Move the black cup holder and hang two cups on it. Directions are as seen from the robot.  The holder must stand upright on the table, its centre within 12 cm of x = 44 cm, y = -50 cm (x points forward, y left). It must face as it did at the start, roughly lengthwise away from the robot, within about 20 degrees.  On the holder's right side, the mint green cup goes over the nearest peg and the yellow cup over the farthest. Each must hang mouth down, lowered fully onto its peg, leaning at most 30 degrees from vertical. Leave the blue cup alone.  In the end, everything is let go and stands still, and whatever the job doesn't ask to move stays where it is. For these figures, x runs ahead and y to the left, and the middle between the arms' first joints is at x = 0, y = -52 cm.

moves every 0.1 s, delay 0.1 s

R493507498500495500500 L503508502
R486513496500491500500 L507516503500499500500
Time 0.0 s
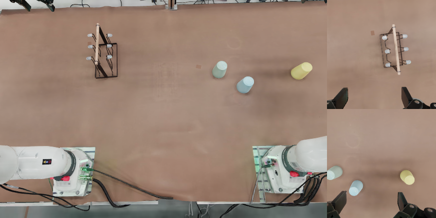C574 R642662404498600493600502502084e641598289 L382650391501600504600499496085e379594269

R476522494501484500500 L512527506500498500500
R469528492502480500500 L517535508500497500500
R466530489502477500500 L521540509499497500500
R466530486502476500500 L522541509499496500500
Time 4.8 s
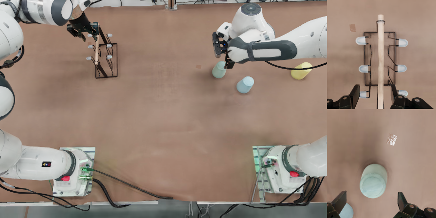C574 R573736385500600499491501600084e626605300 L404708401500600500600500509052e383601289

hold
R499510499 L500506504
R498519497 L501512508
R499530496 L502521511500499500500
R499536496 L503528514
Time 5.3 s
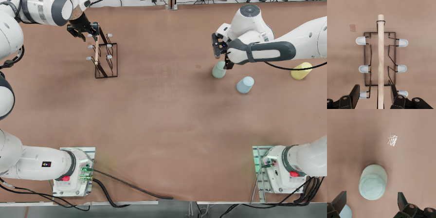C574 R573739384500600500490500599084e625606302 L404709401500600500600500509052e383601290

R500533497 L504529515
R501527499 L504530514499499500500
R502519500 L504527512
R503513501 L504523511
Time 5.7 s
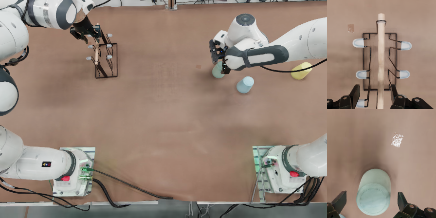C574 R572749383500600499489501599084e624609307 L404717403500600500600500510052e383603294

R503509502 L503520511
R503507502 L503516510
R503504502 L502514509
R503502502 L502514509
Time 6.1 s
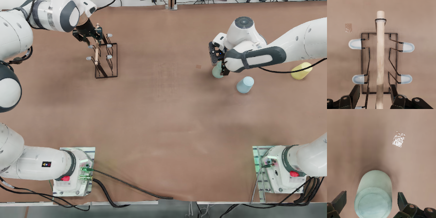C574 R572751383500600499489501599084e624611308 L405720403500600500600500510052e383604296

R503501502 L502514508
R503500503 L502515508
R503500502 L502514507
R502499502 L502511507
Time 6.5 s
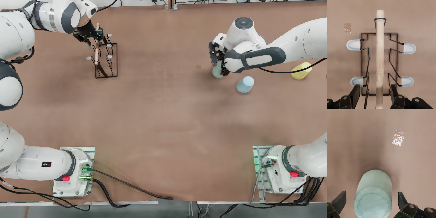C574 R572752383500600499490501600084e624611308 L405723404500600500600500510052e383605297

L502509506
L501507506
L501506506
L501506506
L501506506
L501506506
L501506506
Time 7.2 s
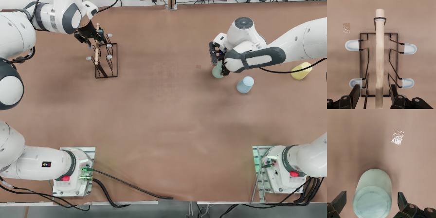C574 R573752383500600500491500600084e624611308 L405723404500600500600500510052e384606298

L501504506
L501502505
L500500505
L500498503
